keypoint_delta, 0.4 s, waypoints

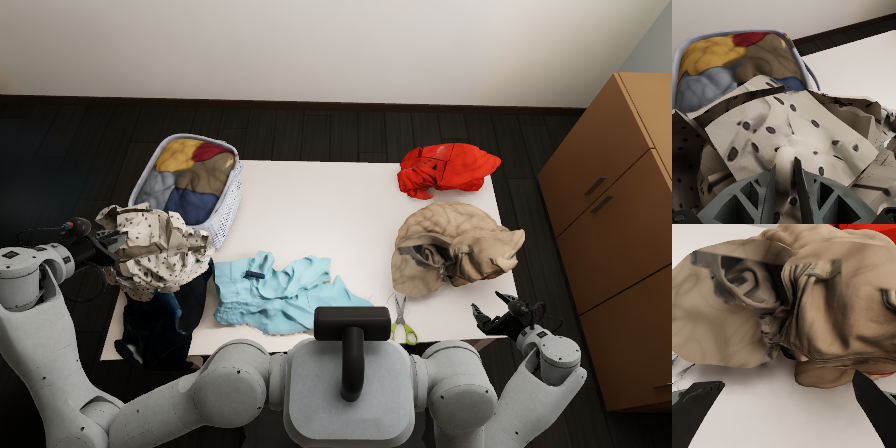R 438 1069 382, -31 57 77, 92 -2 38, 82. L -479 848 459, 31 63 71, 92 0 -40, 12. Camera 1251, 2 87 50, 100 -2 0

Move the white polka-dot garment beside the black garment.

L499511497491500502512500493
